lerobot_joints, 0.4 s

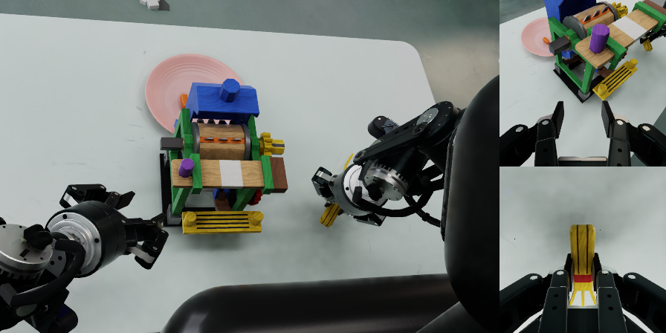R joints 106 -9 -60 99 34 -20 -18, 325 -231 51, 21 -17 -96, 65 76 1, 22. L joints -27 58 -28 -133 -76 23 -24, 282 117 167, 49 -55 -67, -69 -72 8, 49. Camera 3 203 857, 42 -30 -85, -15 -95 27
{"right_j1.pos": 105.9, "right_j2.pos": -8.5, "right_j3.pos": -60.4, "right_j4.pos": 98.9, "right_j5.pos": 34.5, "right_j6.pos": -20.5, "right_j7.pos": -17.7, "right_grip.pos": 25, "left_j1.pos": -26.7, "left_j2.pos": 57.6, "left_j3.pos": -27.8, "left_j4.pos": -132.6, "left_j5.pos": -76.3, "left_j6.pos": 22.6, "left_j7.pos": -23.6, "left_grip.pos": 56}

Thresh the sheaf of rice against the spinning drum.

{"right_j1.pos": 102.5, "right_j2.pos": -7.6, "right_j3.pos": -60.9, "right_j4.pos": 96.0, "right_j5.pos": 34.2, "right_j6.pos": -20.9, "right_j7.pos": -17.0, "right_grip.pos": 7, "left_j1.pos": -26.7, "left_j2.pos": 57.6, "left_j3.pos": -27.8, "left_j4.pos": -132.6, "left_j5.pos": -76.3, "left_j6.pos": 22.6, "left_j7.pos": -23.6, "left_grip.pos": 57}
